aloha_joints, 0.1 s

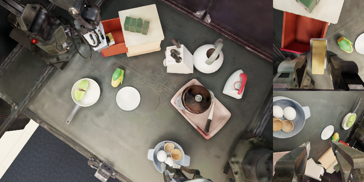R joints 40 -17 38 -31 45 -48, -161 -151 186, 0 57 -82, -27 79 55, 41. L joints 14 -24 45 5 67 135, 74 254 137, 6 -5 -100, -53 -85 1, 35. Camera -101 1 726, 14 9 -99, 53 -84 0
[0.248, -0.417, 0.788, 0.096, 1.169, 2.358, 0.56, 0.703, -0.294, 0.657, -0.542, 0.779, -0.831, 0.65]

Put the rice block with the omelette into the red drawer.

[0.370, -0.409, 0.786, 0.083, 1.153, 2.590, 0.38, 0.703, -0.294, 0.657, -0.542, 0.779, -0.831, 0.66]
